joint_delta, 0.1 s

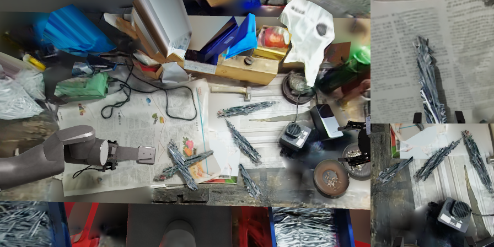R joints 1 98 -19 -89 37 -7 74, 323 -411 260, 1 49 -87, 99 -10 -4, 70. L joints -73 52 115 -112 -21 52 -34, 293 208 57, 0 0 -100, -100 4 0, 38. Camera 219 -18 932, 21 1 -98, 3 -100 0

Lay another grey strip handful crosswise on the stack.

L510518490502487504512502
